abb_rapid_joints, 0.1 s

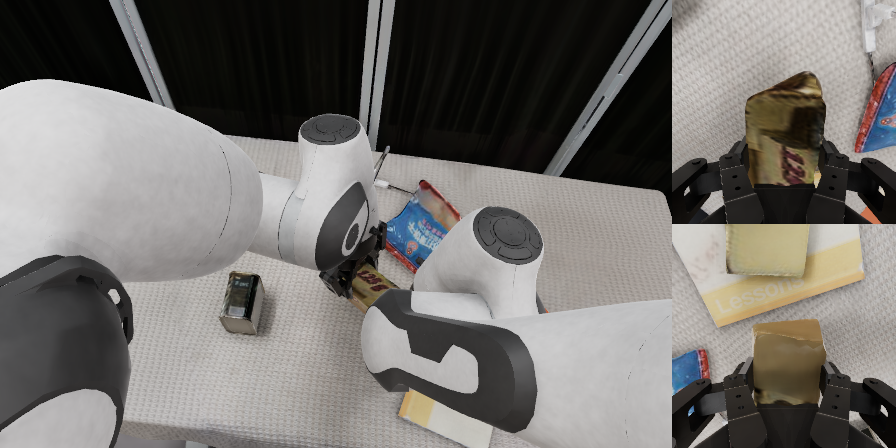R joints 7 -6 21 -159 23 160 87, 369 -60 117, 9 15 -98, -83 56 1, 51. L joints 3 9 -27 -139 -10 146 -117, 436 30 110, -8 -15 -99, 83 -55 2, 54. Camera 85 25 831, 53 7 -85, 13 -99 0
T_ROB_R: MoveAbsJ [7.2,-6.3,21.1,-159.1,22.5,160.4,86.8], vmax, fine, tool0;
T_ROB_R: g_MoveTo 51.4;
T_ROB_L: MoveAbsJ [3.4,9.1,-27.2,-139.1,-9.9,146.0,-116.6], vmax, fine, tool0;
T_ROB_L: g_MoveTo 53.7;

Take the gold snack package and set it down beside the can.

T_ROB_R: MoveAbsJ [7.2,-6.3,21.1,-159.2,22.6,160.6,86.5], vmax, fine, tool0;
T_ROB_R: g_MoveTo 44.1;
T_ROB_L: MoveAbsJ [3.3,10.5,-27.0,-138.4,-9.4,145.6,-116.6], vmax, fine, tool0;
T_ROB_L: g_MoveTo 39.5;
